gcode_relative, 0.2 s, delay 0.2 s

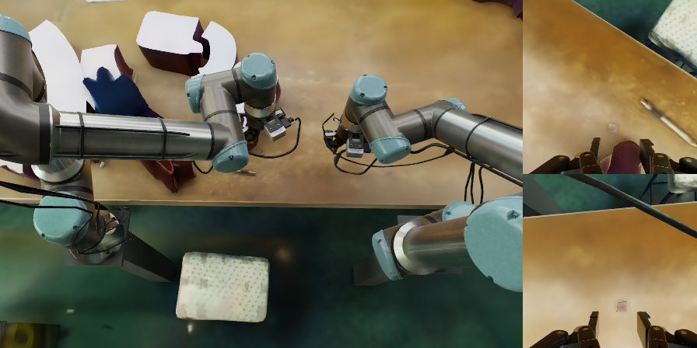R 261 -234 69, 0 0 -100, 8 100 0, 44. L 268 8 127, 0 0 -100, -53 85 0, 45. Camera -220 -11 1075, 37 2 -93, 2 -100 -1

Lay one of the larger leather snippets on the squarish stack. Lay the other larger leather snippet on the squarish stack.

T1 G91 G1 X-0.3 Y0.2 Z0.0 A0.0 B0.0 C0.0 S43.6
T2 G91 G1 X0.1 Y0.0 Z-4.0 A0.0 B0.0 C0.0 S44.0
